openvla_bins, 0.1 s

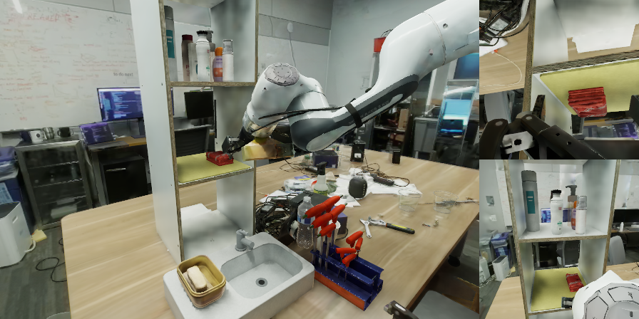R 9 -11 792, -22 49 84, -95 8 -29, 81. Camera 596, 0 -96 -28

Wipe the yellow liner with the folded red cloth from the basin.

128 128 128 129 128 127 255
